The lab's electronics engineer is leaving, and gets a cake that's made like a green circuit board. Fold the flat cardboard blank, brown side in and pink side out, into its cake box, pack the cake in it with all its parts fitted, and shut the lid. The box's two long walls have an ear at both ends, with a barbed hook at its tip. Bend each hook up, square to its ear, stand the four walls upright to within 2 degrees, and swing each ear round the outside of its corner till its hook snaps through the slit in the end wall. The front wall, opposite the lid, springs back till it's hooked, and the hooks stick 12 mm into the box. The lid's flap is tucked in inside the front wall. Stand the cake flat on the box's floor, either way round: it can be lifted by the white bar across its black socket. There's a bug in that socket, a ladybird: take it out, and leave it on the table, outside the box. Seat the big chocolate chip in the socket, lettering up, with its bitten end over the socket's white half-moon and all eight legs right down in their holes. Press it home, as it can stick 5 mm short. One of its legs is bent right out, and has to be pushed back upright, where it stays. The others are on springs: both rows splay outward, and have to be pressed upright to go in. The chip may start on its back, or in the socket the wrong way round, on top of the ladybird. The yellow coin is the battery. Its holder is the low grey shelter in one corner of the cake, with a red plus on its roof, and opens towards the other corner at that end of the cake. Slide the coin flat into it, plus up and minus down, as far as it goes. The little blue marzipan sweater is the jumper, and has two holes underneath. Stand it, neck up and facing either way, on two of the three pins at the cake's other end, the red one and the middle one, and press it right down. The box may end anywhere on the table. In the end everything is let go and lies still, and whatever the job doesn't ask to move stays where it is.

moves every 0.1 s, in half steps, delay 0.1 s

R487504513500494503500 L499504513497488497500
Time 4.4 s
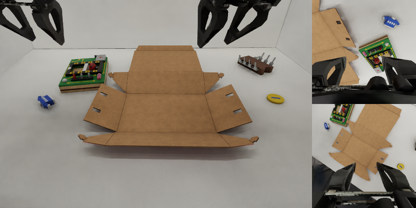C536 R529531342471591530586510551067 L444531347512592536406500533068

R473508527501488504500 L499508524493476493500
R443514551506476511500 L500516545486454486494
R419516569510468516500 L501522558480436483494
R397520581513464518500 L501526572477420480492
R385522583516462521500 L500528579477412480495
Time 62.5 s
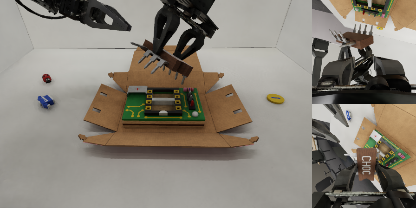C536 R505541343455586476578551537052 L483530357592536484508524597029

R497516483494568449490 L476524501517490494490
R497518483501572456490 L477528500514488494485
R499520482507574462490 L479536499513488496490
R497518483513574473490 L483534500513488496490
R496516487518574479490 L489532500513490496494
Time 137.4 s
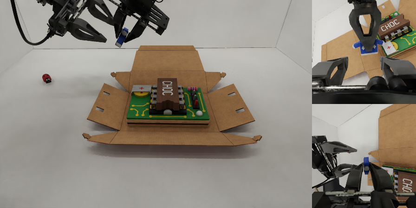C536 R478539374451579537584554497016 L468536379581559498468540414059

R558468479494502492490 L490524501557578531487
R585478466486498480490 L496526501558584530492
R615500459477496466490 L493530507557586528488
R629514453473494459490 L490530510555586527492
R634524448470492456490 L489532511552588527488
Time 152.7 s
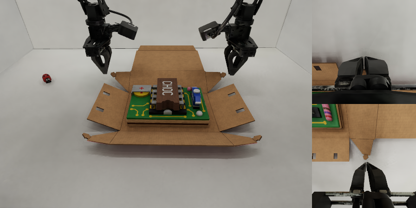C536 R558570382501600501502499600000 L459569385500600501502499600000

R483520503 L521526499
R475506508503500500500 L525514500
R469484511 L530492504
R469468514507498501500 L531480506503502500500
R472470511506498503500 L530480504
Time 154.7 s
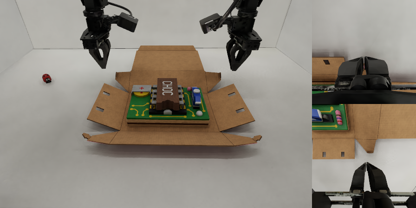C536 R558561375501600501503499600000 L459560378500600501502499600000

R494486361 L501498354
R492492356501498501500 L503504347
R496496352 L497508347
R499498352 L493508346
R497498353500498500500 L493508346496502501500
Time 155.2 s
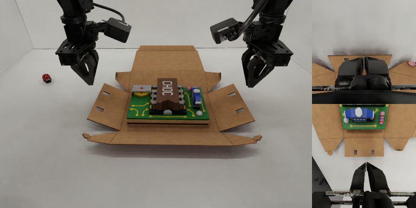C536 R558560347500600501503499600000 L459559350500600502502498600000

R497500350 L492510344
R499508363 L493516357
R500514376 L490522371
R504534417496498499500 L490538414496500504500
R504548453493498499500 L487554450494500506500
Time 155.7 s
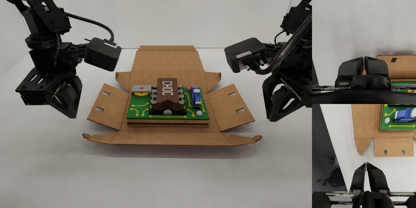C536 R557562317500600501502499600000 L458561319501600502503498600000

R506538480494500497500 L490542476494500506500
R503520489 L490526484494502506500
R501506493497502500500 L497508494499500501500
R501500496499502501500 L501500501501500499500
R501500496
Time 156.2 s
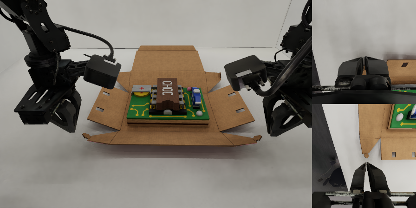C536 R557565315500600500503500600000 L458565318501600502502498600000

R504502496 L499504496
R504504493 L496506493
R504504493 L496506493
R506502494 L496508493
R504502493 L494508492
R506502494 L496508493
R504504496 L496508493
R504502496 L496508493
R504504493 L496508493
R504504493 L496506493
R506504494 L496506493
R504504493 L496508493
R508512492494500497500 L493518482493500504500
R514520489493500496500 L487528473489500506500
R511530489494498497500 L490538476492500506500
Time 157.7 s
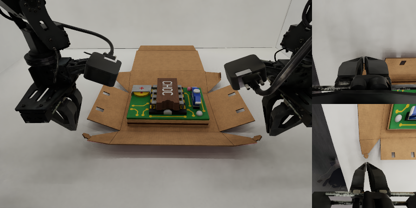C536 R557566315500600500503500600000 L458566318501600501502499600000

R506536489494496497500 L493542479493498504500
R503538489 L499544482496500504500
R501540487 L499544482496500504500
R490528496499500499500 L510532487
R480516503500500500500 L518520496499500501500
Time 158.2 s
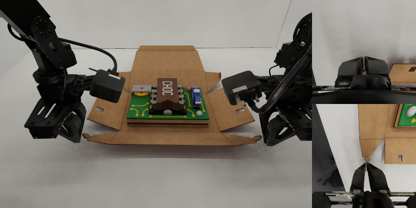C536 R557573315501600499502501600000 L459572317500600500501500600000

R476500504 L524504499
R473488510501500501500 L525492503
R476490504 L521496499
R477494503500500500500 L517502497
R482498501 L514506494
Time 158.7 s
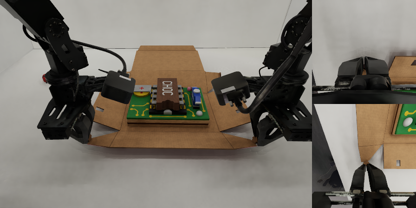C536 R552572315501600500502500600000 L464572317500600500501500600000

R483498503 L517504497
R486500503 L511504497
R487500501 L507504496
R492500503 L506504497
R494500500 L503504497
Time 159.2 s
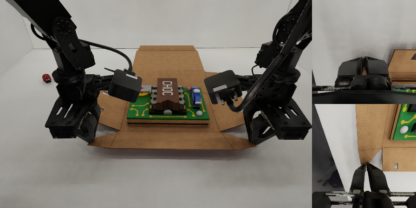C536 R549572316501600500502500600000 L466572317501600500501500600000

R507496499 L490500496
R520492494 L477496494
R537478492 L460482491
R551468492 L443472489
R552448507492504506500 L448454504490500499500
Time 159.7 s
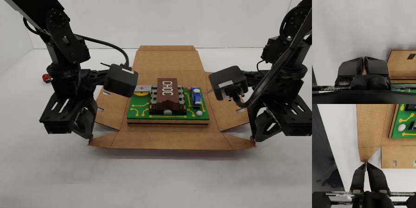C536 R553568316500600501501499600000 L463568317502600501501499600000

R545434523486504511500 L458442523482500493500
R531460554473506527500 L472470551469498477500
R518492581466504542500 L484500575459498462500
R514514596473508558500 L493518592468492445500
R510516603483512568500 L496520598477488435500
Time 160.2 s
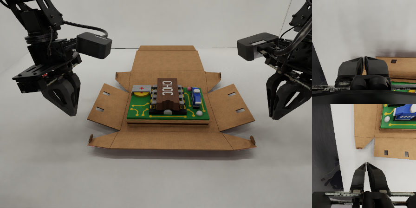C536 R560563327479596483496517599000 L456562329521596481508518598000

R508516607504516572500 L499518603503484429500
R507514609521518575500 L499516606518480428500
R506532591528522559500 L499536581524478442500
R506550574528522542500 L500558557521476459500
R496556541517514523500 L506562531513484479500
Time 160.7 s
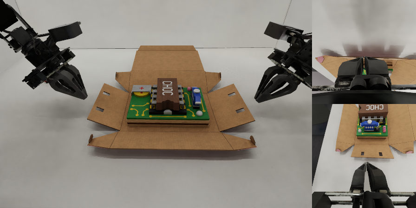C536 R562569347437577497499503600000 L455569349563577495505502600000

R492552520507506510500 L511558514504492490500
R494530508 L508536503
R497512506 L507520499
R497500503500502503500 L503506497
R496498501 L500500497500502500500
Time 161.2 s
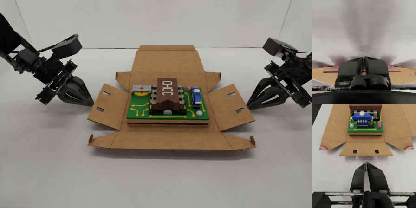C536 R562576349434575501502500600000 L456575352566575500501499600000

R497496500 L501500496
R496496499 L503500497
R497496500
R497496500
L503502497
R497496500
R497498500 L503500497
hold
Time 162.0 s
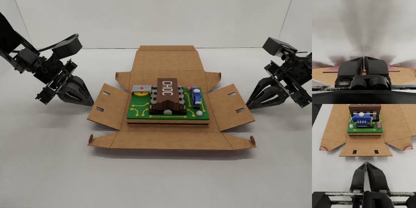C536 R561576349433574501503501600000 L456575352566575500501499600000

L501500496
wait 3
L501500496
hold
hold
R493496504 L510506490494498500500
R489494508501500499500 L518512482492498500500
R470496504 L531512486494500500500
R456500499 L538510493
R455482494499500499500 L541486496
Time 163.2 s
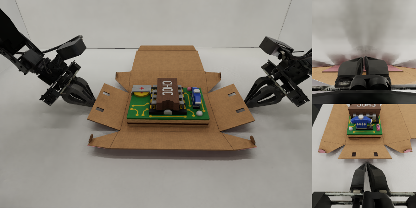C536 R558576350433574502503500600000 L459576351566575499502500600000

R459464493 L538462493500500500500
R459450499 L538450496
R452446500 L545450494
R443454497 L554458500
R441460497 L558462507501500499500
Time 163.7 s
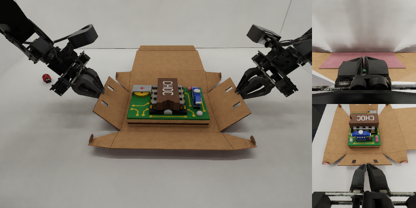C536 R549568350434575502503500600000 L468568351566575499501500600000

R439474499 L558476504
R442484499 L557484506
R445496496 L551498503
R448502496497500500500 L549506499500500500500
R458502497 L542506497
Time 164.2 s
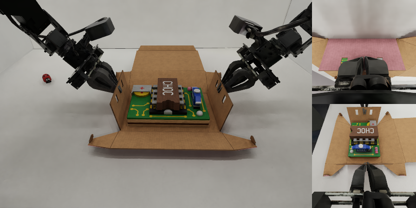C536 R539565351433575502503500600000 L477565351566575500501500600000

R466502497500500500500 L535504499
R476502496 L524502499
R482500496 L518502499
R496496496 L504496496
R506492494501496501500 L496492493
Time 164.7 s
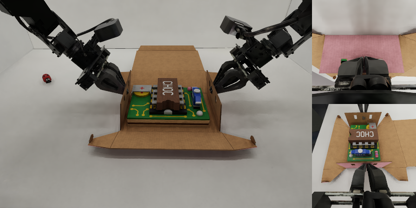C536 R536565351434575503504500600000 L480566351566575500501500600000

R521490493 L484490496
R535490493 L472492497
R544476501 L458496506499500499500
R549462510501504499500 L449496514497500497500
R523426508499502496500 L431490547497512489500
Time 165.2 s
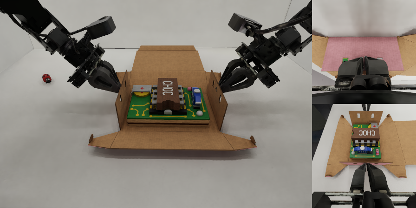C536 R541562349433574501501501600000 L474564351567575498503501600000

R497398506496498493500 L415482582500522480500
R456424499483486469500 L417480609499526473500
R428462493469476449500 L428480617497528472500
R402488493477474432500 L473490626493532470500
R400496499492480426500 L508494636493532467500
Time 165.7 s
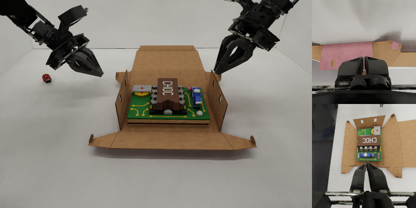C536 R531550347454587482498520598000 L460561373577561482522501598000

R397498504514490429500 L530500637492534466500
R395498508528496435500 L537500633492532466500
R431494513527496462500 L525496588496522476500
R443508517530498476500 L534518557503504489500
R450524521534506480500 L548542545504492496500
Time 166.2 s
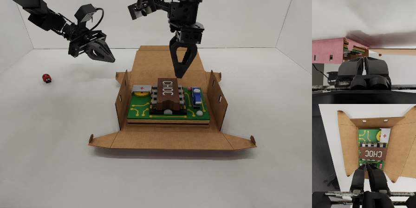C536 R513551346494599490502510599000 L465564395582543464540501592000

R460542511525502486500 L549550530504486499500
R477550503514496494500 L547542513503488500500
R496532510506500500500 L527520507504490501500
R506516511 L513508504
R504504510 L501498507
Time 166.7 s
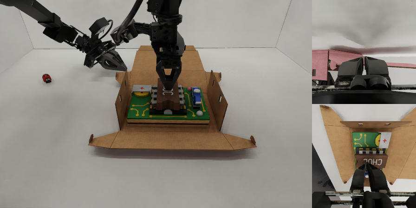C536 R508559345501600499501501600000 L473574398584544470533501594000

R503504508501502501500 L499494510
R504502510 L499492510
R504500510 L499492507
R504500510 L499490510
R503498511 L499490510
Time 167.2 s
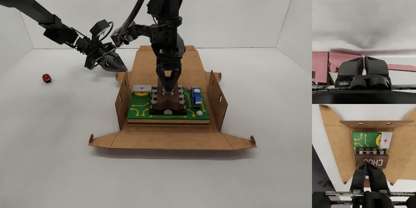C536 R508560345501600499502501600000 L473575398584544470533501594000

R503498511 L497490508
R503500511 L499488510
R503498511 L497488511
R503498511 L499488510
R503500511 L497488511
R503498511 L499488510
R503498511 L497488511
R504498510 L497488511
R503498511 L499488510
R503496511 L497488508
R503498511 L497490508
R507504518 L504480513
R510512524506504503500 L513468516507500499500
R510516524506504503500 L524478504506504497500
R510520518 L537490492501508496500
R507522516 L548492486501512496500
R508522514 L551492486501512496500
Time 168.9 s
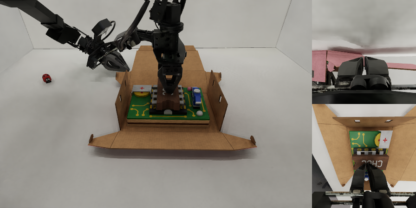C536 R508563346500600500502500600000 L477574396584543467536501593000

R508518514 L545492483501512496500
R508516514 L542490480500514494500
R506516514 L527472473500516494500
R507516513 L520454463501520493500
R506516514 L523444455501520493500
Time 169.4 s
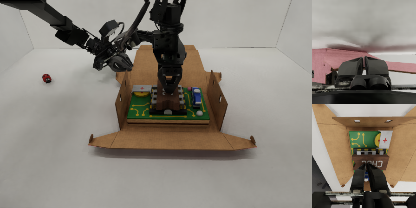C536 R508563346500600500502500600000 L481573392582541460543501590000

R507516513 L524438453503518494500
R504516513 L528444449501514496500
R504516513 L530448445503510497500
R504516510 L533456442503508497500
R504516510 L534466441501506499500
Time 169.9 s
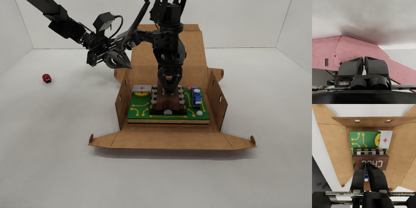C536 R508563346500600500502500600000 L480565383580539455549500587000

R503516511 L537476441500506497500
R504516510500502500500 L534482441499506499500
R504516507 L534488441499508499500
R503516508 L533490442500508500500
R506518508 L530494445500508500500
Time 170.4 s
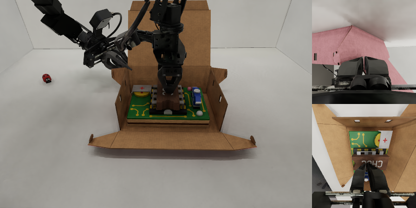C536 R508563346500600500502500600000 L481563374581538456548499588000

R504518507 L528494446499508501500
R504518507 L524494456499506501500
R504518507 L521496462500506500500
R504518507 L520496463497508500500
R504518507 L523496466496510499500
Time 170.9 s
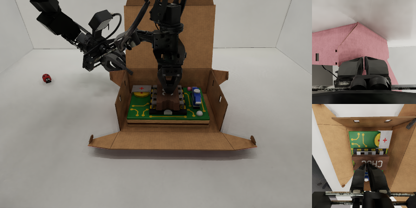C536 R508563346500600500503500600000 L482563371582539458546498589000

R501490513501502501500 L516500476494510500500
R494464517506500503500 L510506484494510500500
R504432521501502504500 L506506500494510500500
R511402528500502508500 L500504520497506500500
R554424542484502524500 L489502537
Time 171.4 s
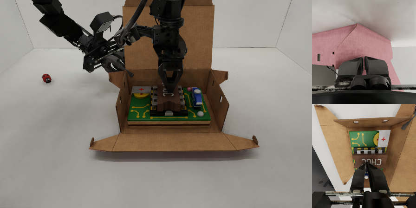C536 R509556346500600497501503600000 L483564370579538453551500586000

R595464552467502535500 L482502544
R619482568470508552500 L475498534504480516500
R623486569479514564500 L470496521510462533500
R619486571500516571500 L467494513514448542500
R617486569513520572500 L467494507514446545500
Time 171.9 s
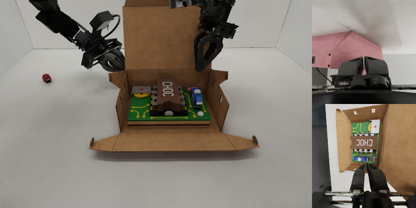C536 R531551358463591480494519598000 L478565376579552468536503593000

R605500574525524562500 L470498501513448544500
R592512578534528554500 L476500496513452541500
R547544575525520531500 L482500496508464531500
R511570571513512513500 L489500494507476524500
R490572541503504503500 L496500496504486513500
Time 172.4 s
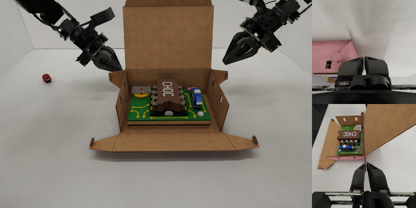C536 R547558372433575501502501600000 L473565377568573497504500600000

R492560517 L497500497503494506500
R496534504 L501500499
R501512507 L501500501
R506500506
R507500504
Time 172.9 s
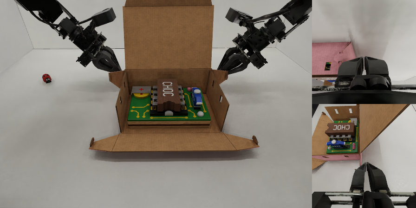C536 R545566374433574501503501600000 L472565377566575499502499600000

R507500504
R508498506
R508498506
R508498506
R507498507
R508498506
R507498504
R506498506
R506498506
R507498504
R506498506
R507498504
R506498503
R506498506
R506498506
R508490503 L496498493
R511484503 L492496486500498497500
R506486492504500499500 L490498473
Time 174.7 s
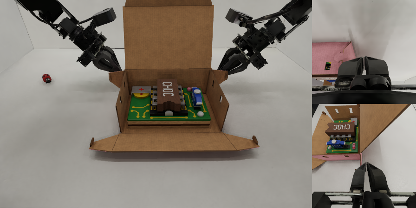C536 R545566373433574500502501600000 L473565376566575500501499600000

R497486486506498497500 L493500465499496499500
R494488477504498499500 L493502459
R494490475504496499500 L497504455
R492492469 L499504456
R493492465 L500506455
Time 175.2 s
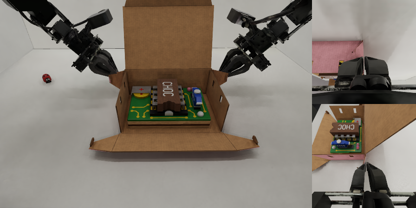C536 R545565368433575500500500600000 L472564368567574501499499600000

R493492465 L504506456
R492494463 L507506456
R480494469 L520506463
R469494475 L528506469
R467496482500500500500 L531508480499502501500
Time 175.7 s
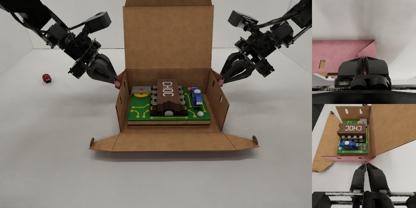C536 R542565362434575501500499600000 L474564361567574502498499600000

R470492493 L528508492
R473494496 L525510494496500501500
R472494497 L524512493
R467494496 L530510490
R465492496 L535510490496504499500
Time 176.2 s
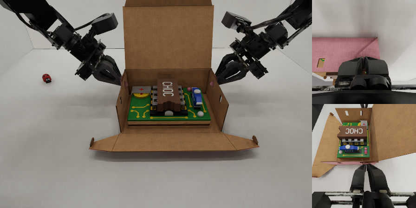C536 R539565361434575501501499600000 L477565361566575503496499600000

R467492496 L534508489496506499500
R469492494 L528506489499506499500
R469492494 L528504492499506499500
R469492491 L528504492499506499500
R477492492500494503500 L517500489500508497500
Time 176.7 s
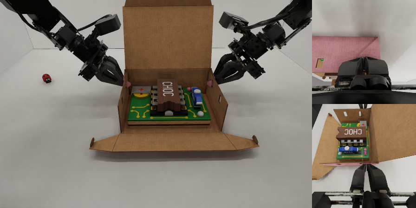C536 R539565362434575502502499600000 L478565361566575503495500600000

R487492490500494503500 L507496487500508497500
R501494490500494503500 L493496484500508497500
R514494494500494503500 L477496486499506499500
R530490499 L465490482
R544490504 L453484479497500506500
